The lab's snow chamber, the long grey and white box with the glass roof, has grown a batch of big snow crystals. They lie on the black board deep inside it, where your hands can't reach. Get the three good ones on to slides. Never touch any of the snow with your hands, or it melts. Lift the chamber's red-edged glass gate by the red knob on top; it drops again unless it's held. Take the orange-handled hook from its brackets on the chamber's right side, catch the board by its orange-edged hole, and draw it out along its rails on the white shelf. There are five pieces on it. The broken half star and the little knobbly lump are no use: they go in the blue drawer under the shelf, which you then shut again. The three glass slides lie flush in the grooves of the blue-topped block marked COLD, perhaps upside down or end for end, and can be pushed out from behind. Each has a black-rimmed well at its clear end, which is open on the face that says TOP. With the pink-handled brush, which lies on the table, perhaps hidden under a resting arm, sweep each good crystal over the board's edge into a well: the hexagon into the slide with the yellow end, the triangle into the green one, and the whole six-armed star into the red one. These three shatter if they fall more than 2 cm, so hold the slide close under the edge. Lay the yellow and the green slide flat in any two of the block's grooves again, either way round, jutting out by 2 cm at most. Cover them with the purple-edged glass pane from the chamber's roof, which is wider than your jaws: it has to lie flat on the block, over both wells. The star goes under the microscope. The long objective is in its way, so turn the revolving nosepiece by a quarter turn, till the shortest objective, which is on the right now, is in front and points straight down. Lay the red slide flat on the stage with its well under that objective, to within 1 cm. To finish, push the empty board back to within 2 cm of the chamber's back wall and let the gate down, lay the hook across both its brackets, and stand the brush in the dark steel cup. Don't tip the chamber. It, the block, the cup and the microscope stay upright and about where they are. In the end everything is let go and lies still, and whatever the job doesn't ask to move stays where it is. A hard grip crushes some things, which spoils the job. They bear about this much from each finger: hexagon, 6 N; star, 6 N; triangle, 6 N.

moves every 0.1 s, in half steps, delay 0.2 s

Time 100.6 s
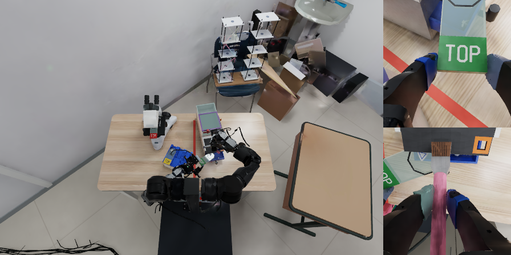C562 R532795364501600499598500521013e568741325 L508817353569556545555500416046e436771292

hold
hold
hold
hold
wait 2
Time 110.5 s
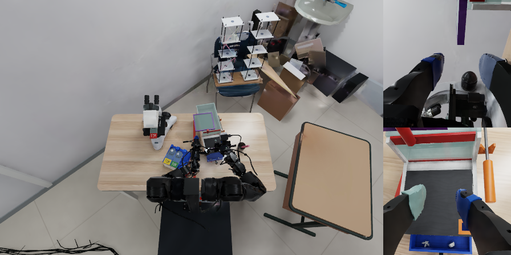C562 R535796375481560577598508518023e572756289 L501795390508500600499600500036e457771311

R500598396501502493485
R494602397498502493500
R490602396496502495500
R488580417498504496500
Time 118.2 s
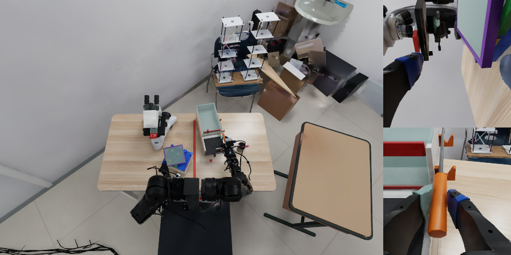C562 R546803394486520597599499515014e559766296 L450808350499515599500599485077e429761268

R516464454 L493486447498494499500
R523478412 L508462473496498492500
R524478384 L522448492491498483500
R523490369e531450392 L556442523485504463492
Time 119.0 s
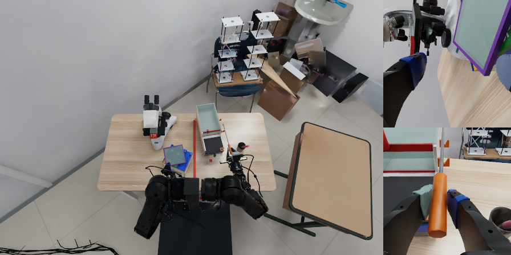C562 R552793361486517598599500514014e570752268 L464798347508534594531589466067e438757257

R488516369 L595466579481506442493
R481516371 L593470585481504442490
R481518371 L591474586483504444493
R486536403 L591482586480504444490
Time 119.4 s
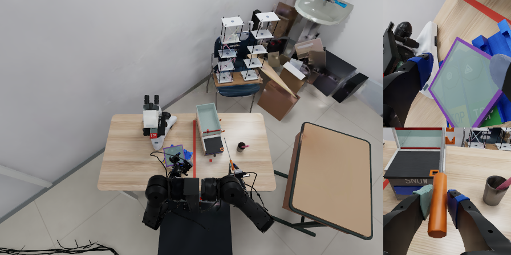C562 R551794334486516598599498515014e569742256 L485791364530540587564559451053e447768270

R490554434494502501490 L588484589479504446493e547532605
R495562474 L586484592479504446500e540520612
R496568495 L588486589479506448500
R499556507 L573490569482504458500
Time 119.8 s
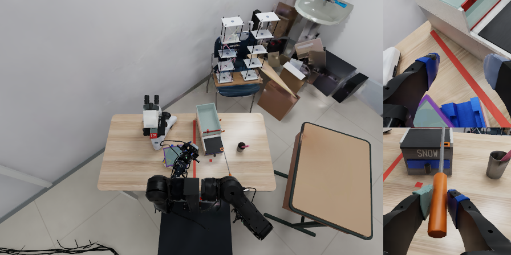C562 R549803321486520597599499514014e565743252 L501789379546538580578526443045e458774285

R499542507 L549494554486502469500
R499518504 L524500528492500484500e495496539
R498506503 L506500512e482500519
hold
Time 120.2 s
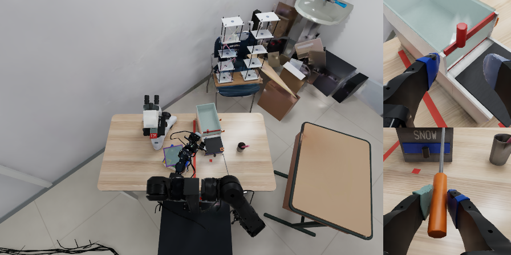C562 R550812322487520597599498513014e561750254 L513788389557534575580499440045e464774299

R496498502
hold
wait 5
R499500514 L505504506
R498500526 L510508513
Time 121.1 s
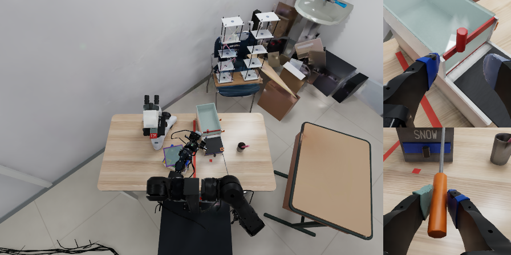C562 R549812322487519597599499514014e561751255 L512787389557534575580500440045e462773301

R496498535 L518514522
R496496538 L526516528e491490544
R496496538 L531518532e489486553
R496496538 L527520534
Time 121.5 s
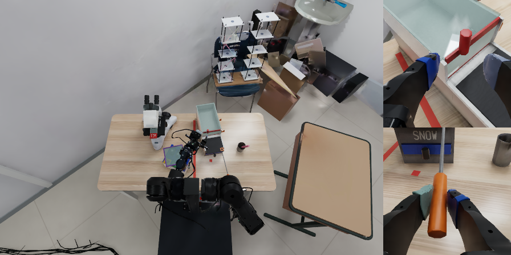C562 R548812327487520597599499514014e561752256 L516789393557534575580499440045e463772305

R497484523 L519520528
R500474510 L518514519
R502464504 L514504508500502500480e490492523
R505462506 L506502502500500500480e480494520
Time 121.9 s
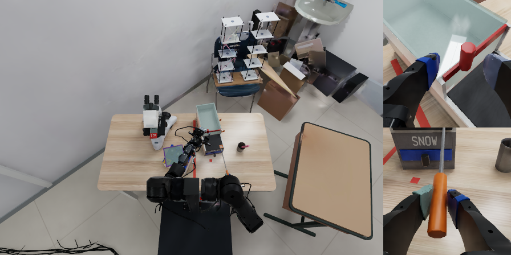C562 R546811331486520597599500514014e561752257 L519793399556534575580501440045e462770313

R505478519 L500500500502502501464
R504498528 L500502500502500501474
R504504521 L499500502500500500487
R503498512 L500500500500500500487e494498505
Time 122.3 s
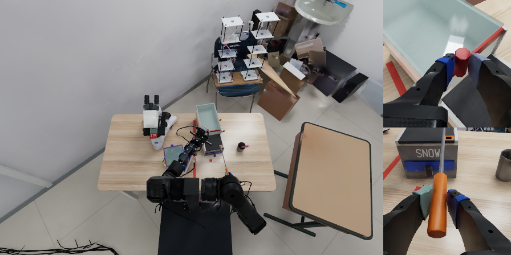C562 R546807334486520597599500514014e563750256 L521793399557534575579500439014e461769316

R503500502 L500482500500500500487
R504500501 L500464500
R504500501 L499454502
R504500501 L500452500e478494516
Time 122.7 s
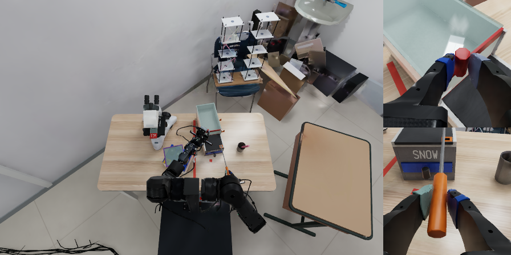C562 R547807336486519597599499514014e563751257 L520789399557534575580500439014e459769317

L500470500e479494514
L499486502
hold
hold
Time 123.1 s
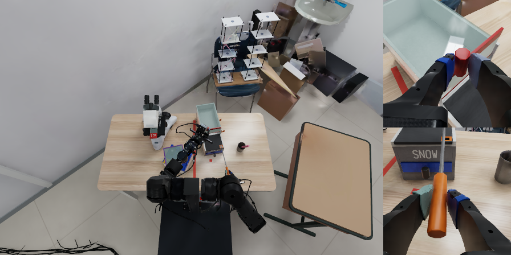C562 R547807336486519597599499514014e563751257 L520785399557535575580500439014e458768318

hold
R506502499496500499490
R512502501492500501490
R516500502491498498490
R516500502491498498490
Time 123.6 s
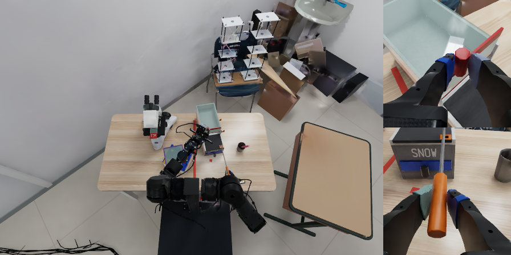C562 R548807336487523596599500513014e564750257 L520784399557534575579500439014e457768318

R503498502493498499490
R492500501493500499490
R484500501
R480500500496500499490
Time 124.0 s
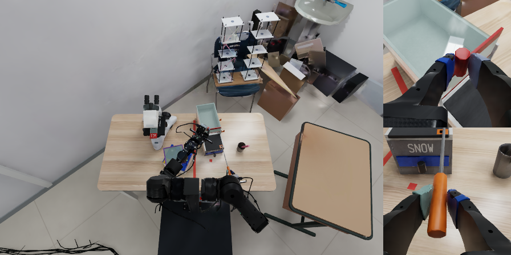C562 R548807336486527595599500514014e566749258 L520784399557534575579500439014e457768318

R499500504
R515502509494498501490
R510502513494498501490
R500504513494500498490
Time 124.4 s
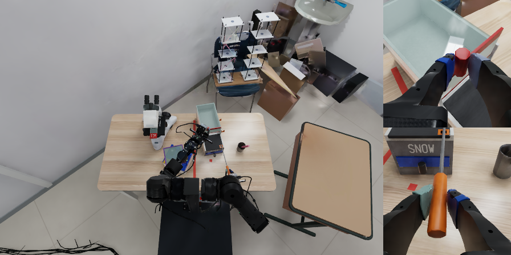C562 R548807337486528595599500514014e566749258 L520784399557534575579500439014e457768318

R493504525
R492502537496500499490
R491500554
R490500565
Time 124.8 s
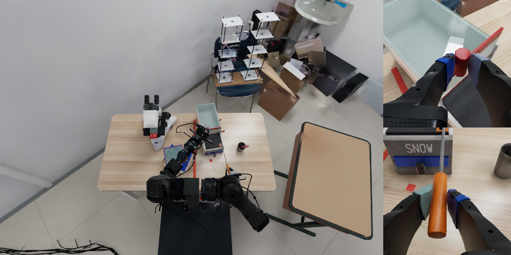C562 R548807342487532594599499515014e567750260 L520784399557534575579500439014e457768318

R489498575
R487496579
R489496580
R489496580
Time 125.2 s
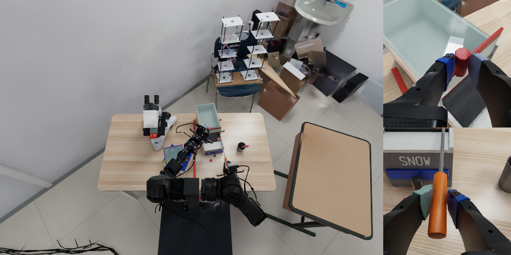C562 R546808355487533593599499515014e566755266 L520784399557534575579500439014e457768318

R489496580
R489496580
R490496581
R490496581
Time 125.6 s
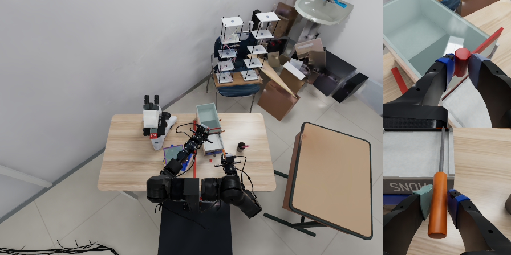C562 R544808369486533593599499515014e563762276 L520784399557534575579500439014e457768318

R492496575500502500490
R492496569
R495496552
R498496539
